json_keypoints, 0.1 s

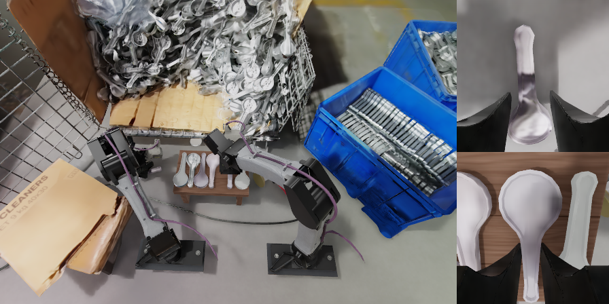R 292 33 176, 47 0 -88, 1 -100 0, 20. L 345 414 20, 6 -41 -91, -92 -37 11, 43. Camera -126 28 1006, 51 2 -86, 3 -100 0
{"right": {"points": [235.4, 33.1, 282.1, 291.3, 53.3, 175.9, 291.7, 13.5, 176.1]}, "left": {"points": [338.1, 462.7, 128.8, 315.8, 401.7, 23.0, 374.2, 425.3, 16.1]}}

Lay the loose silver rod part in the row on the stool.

{"right": {"points": [235.1, 25.5, 279.6, 289.9, 33.3, 172.7, 289.8, 13.3, 173.0]}, "left": {"points": [341.6, 460.5, 129.0, 319.2, 399.9, 23.0, 377.8, 423.0, 16.4]}}
